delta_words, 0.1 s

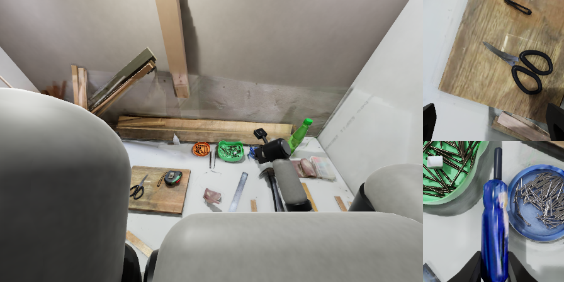R 218 536 417, -19 86 47, 93 0 37, 18. L -365 441 316, 40 91 11, 25 0 -97, 83. Base. Camera 607, 0 72 70, 100 0 0

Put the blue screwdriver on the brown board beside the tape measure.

R left 18 up 2 near 4 ccw 2 tipleft 1 close 14 L right 0 open 1 B500500500
